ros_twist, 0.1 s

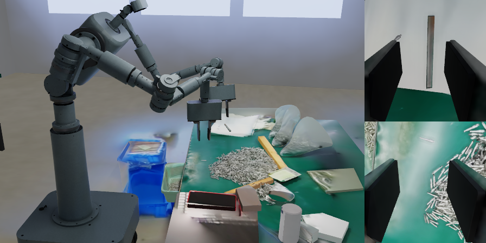R 502 -100 133, 0 0 -100, 97 25 0, 40. L 596 378 79, 13 -23 -97, 96 27 7, 36. Camera 570 -1776 821, -9 93 -34, 99 10 0

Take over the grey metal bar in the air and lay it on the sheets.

right_twist: {linear: {x: 0.000, y: 0.000, z: 0.000}, angular: {x: 0.00, y: 0.00, z: 0.00}}
right_gripper: {position: 0.039}
left_twist: {linear: {x: -0.023, y: 0.015, z: 0.046}, angular: {x: 0.00, y: 0.00, z: 0.00}}
left_gripper: {position: 0.035}
